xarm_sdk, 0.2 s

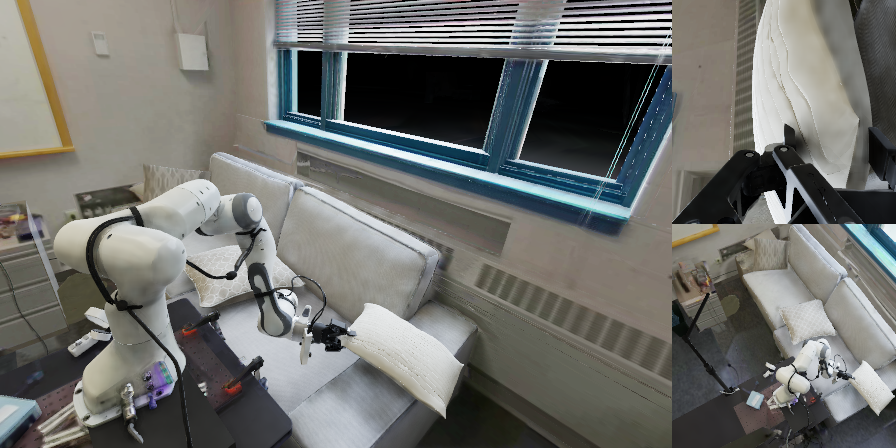R 587 -133 174, 64 -76 -11, -7 8 -99, 51. Camera -98 -675 1058, 65 62 -44, 71 -70 5
arm.set_servo_cartesian([587.0, -132.8, 174.4, -96.1, 0.1, -140.1])
arm.set_gripper_position(495)

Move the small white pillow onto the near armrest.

arm.set_servo_cartesian([583.1, -136.9, 168.7, -97.3, 0.1, -141.0])
arm.set_gripper_position(119)
